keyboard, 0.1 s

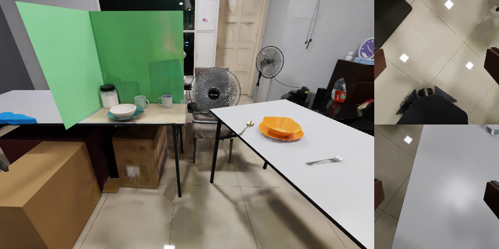R 540 209 206, -3 84 54, 83 -28 48, 74. L -481 305 312, 0 95 32, 76 -20 61, 74. Base. Head 0 28. Camera 542, 0 47 88, 100 0 0

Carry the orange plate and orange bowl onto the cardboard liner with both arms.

B 5 -1 0.0
